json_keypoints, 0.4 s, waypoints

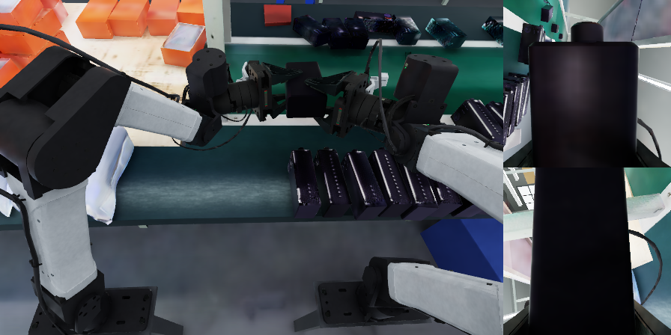R 338 -151 228, 64 74 -21, -21 -9 -97, 53. L 383 -126 215, 25 -97 4, 21 10 97, 48. Camera -64 -7 563, 57 -5 -82, -4 -100 3
{"right": {"points": [261.4, -240.4, 252.8, 345.4, -147.9, 263.2, 330.1, -154.5, 192.7]}, "left": {"points": [352.9, -9.6, 210.4, 390.0, -122.4, 248.6, 375.4, -129.0, 182.3]}}

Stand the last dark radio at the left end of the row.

{"right": {"points": [261.7, -240.4, 253.7, 348.7, -146.5, 279.6, 327.9, -155.9, 179.3]}, "left": {"points": [352.8, -9.1, 210.2, 385.1, -124.1, 226.8, 380.2, -126.4, 204.2]}}
